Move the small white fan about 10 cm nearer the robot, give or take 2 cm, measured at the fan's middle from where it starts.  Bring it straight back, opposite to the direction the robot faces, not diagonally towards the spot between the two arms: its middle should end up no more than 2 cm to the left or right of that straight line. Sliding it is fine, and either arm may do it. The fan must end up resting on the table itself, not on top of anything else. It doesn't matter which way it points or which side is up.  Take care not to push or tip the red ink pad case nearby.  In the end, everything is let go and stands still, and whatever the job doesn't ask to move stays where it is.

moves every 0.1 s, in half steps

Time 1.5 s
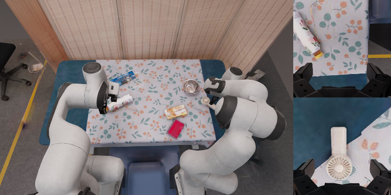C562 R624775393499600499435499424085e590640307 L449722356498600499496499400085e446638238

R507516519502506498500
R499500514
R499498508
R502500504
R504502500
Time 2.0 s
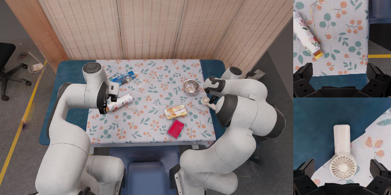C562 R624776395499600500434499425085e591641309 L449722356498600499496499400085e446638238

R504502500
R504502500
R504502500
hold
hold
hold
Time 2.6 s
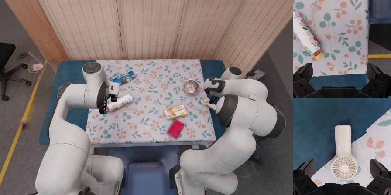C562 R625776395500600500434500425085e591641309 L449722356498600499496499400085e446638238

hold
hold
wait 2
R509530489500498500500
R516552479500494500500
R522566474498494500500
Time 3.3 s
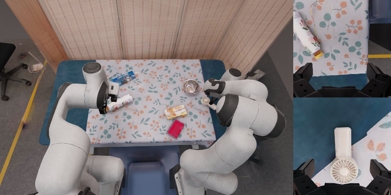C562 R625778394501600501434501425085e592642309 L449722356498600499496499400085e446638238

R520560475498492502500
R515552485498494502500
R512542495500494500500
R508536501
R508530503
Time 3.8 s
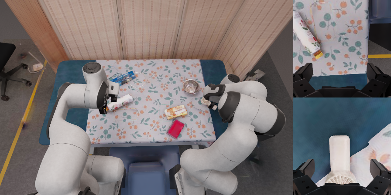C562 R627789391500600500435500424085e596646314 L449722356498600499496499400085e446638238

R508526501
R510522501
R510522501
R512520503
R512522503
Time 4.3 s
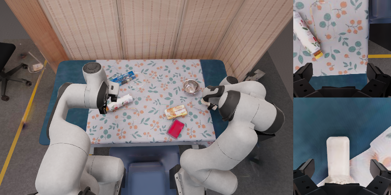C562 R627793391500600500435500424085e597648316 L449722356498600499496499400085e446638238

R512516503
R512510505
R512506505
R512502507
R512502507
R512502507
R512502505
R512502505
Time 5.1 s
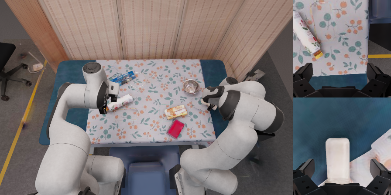C562 R627794390500600500435500424085e598648316 L449722356498600499496499400085e446638238

R510502505
R508502505
R508502505
R506502504
R504502502
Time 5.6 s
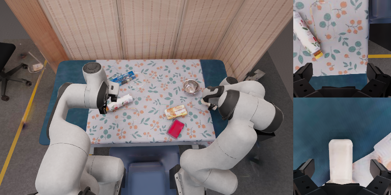C562 R628794391500600500436501423085e598649317 L449722356498600499496499400085e446638238

hold
hold
hold
hold
hold
R498498500500500502460
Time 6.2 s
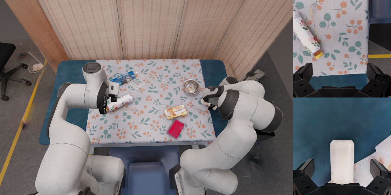C562 R628795391501600500437501423085e598649317 L449722356498600499496499400085e446638238

R498498500500500502460
R498498500500500502460
R498498498500502502460
R498498498500502502460
R498498500500502502460
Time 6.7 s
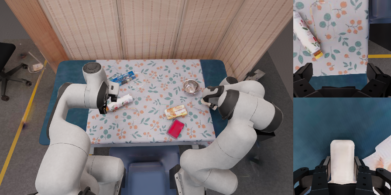C562 R628795391501600500437500422033e598649317 L449722356498600499496499400085e446638238

R498498500500502502467
R498498500500502502467
R498498500500502502467
hold
hold
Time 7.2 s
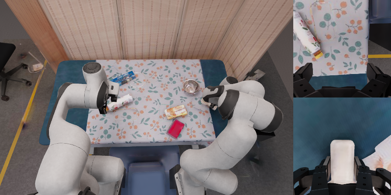C562 R628795391500600500437500422033e598649317 L449722356498600499496499400085e446638238

hold
hold
R499474484
R500450468
R501446440
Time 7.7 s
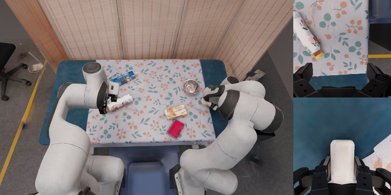C562 R629794390499600499436499423033e597648316 L449722356498600499496499400085e446638238

R499446412
R496452391
R491464407
R488478415
R489490429
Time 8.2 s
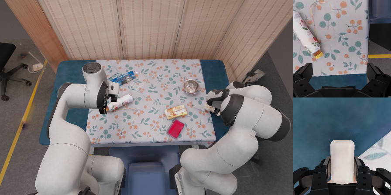C562 R630789376499600498436497423033e595642308 L449722356498600499496499400085e446638238

R489498435
R490500441
R494496447
R495492456
R497488464504500496490
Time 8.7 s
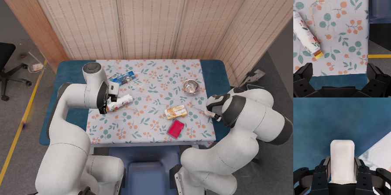C562 R630791368498600498436497423033e595641305 L449722356498600499496499400085e446638238

R496486474504500496490
R495490484504498496490
R497494492504498496490
R496500498504498496490
R496504500504500496490
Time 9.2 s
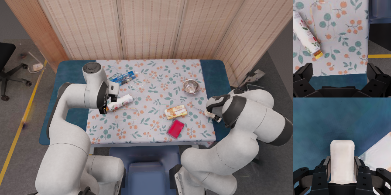C562 R630792366498600498436497423033e595640305 L449722356498600499496499400085e446638238

R496504500504500496490
R496504498
R496504498
R494504498
R494504498
R494504498
R494504498
R494504498
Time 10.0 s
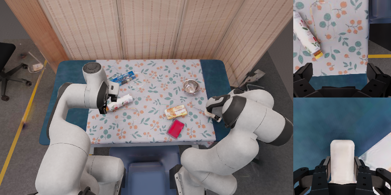C562 R630792367499600499436498423033e595640305 L449722356498600499496499400085e446638238

R494504496
R496502496
hold
hold
R504498500
R504498500
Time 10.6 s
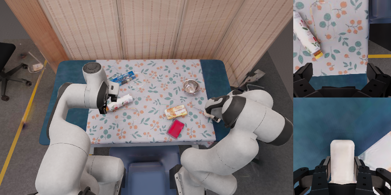C562 R629792366499600500437499423033e595640305 L449722356498600499496499400085e446638238

hold
hold
hold
R502510500
R502522500
R502522500500498498537
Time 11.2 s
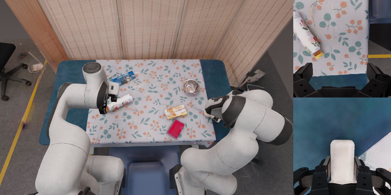C562 R629793366500600500436500423033e595641305 L449722356498600499496499400085e446638238

R500520498500498500537
R500514498500500500537
R500508500500500500529
R502506500500500500518
R500506498498500500506
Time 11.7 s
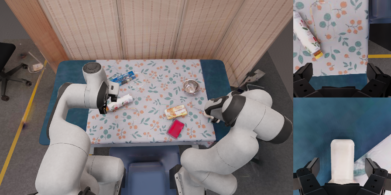C562 R629794366500600500436500423070e596641306 L449722356498600499496499400085e446638238

R500506498
R500506498
R500506498
R500506498
R500506498
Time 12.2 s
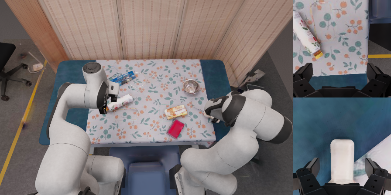C562 R629794366500600500436500423070e596641306 L449722356498600499496499400085e446638238

R500506498
R500504500
R502454502500500500515
R502404502500500500515
R502356502500500500515
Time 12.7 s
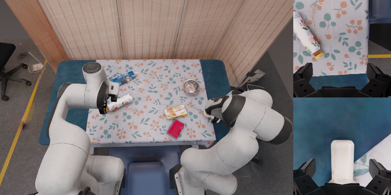C562 R630792366500600499436499423084e594640304 L449722356498600499496499400085e446638238

R498320500
R492352497
R489400491
R485452487504496504500
R483488483502496506500
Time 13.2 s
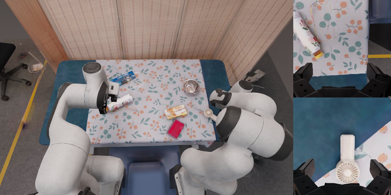C562 R631771368503600499435501424085e585633292 L449722356498600499496499400085e446638238

R485502483502498506500
R487500487502498506500
R489496491502498506500
R490494495504498504500
R490494495504498504500
R490494495504498504500
R490494495504498504500
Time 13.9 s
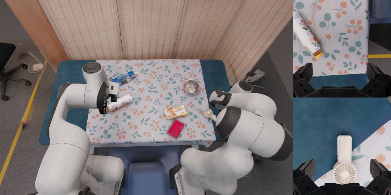C562 R630772367502600499436500424085e585633292 L449722356498600499496499400085e446638238

R490494495504498504500
R492494495
R494492496
R496490496
R498490498
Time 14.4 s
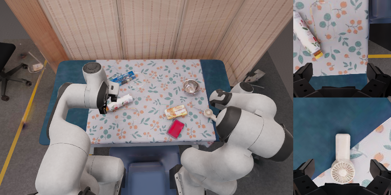C562 R630772366500600499436499423085e584633291 L449722356498600499496499400085e446638238

R498492498
R498492498
R498494498
R498494498
R498494498
R498494500
R498494500
R498494500
R500494500
R500494500
R500496500
hold
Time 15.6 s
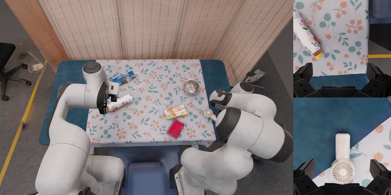C562 R629771366500600500436500423085e584633291 L449722356498600499496499400085e446638238

hold
hold
hold
hold
hold
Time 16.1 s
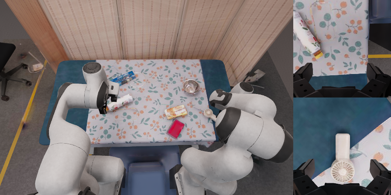C562 R629771366500600500436500423085e584633290 L449722356498600499496499400085e446638238

hold
hold
hold
hold
hold
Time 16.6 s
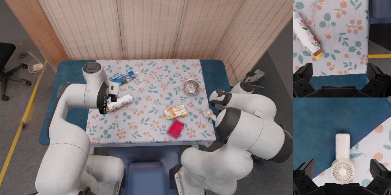C562 R629771366500600500436500423085e584633290 L449722356498600499496499400085e446638238

done
